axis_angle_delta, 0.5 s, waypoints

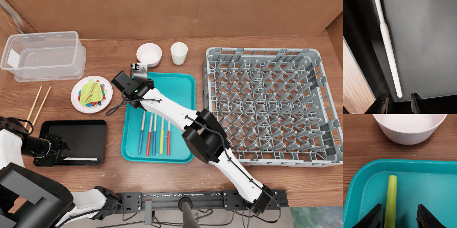R 477 148 65, 70 -3 -71, -4 -100 1, 30. L 177 428 91, 0 -14 -99, 98 -20 3, 23. Camera 70 35 793, 33 0 -94, -2 -100 -1

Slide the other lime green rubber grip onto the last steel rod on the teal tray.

right position: 1.1 0.9 -2.2; rotation: 0.02 0.01 -1.00 0.7; gripper: 3.1
left position: -1.1 -0.1 -4.2; rotation: -0.31 0.31 0.90 8.3
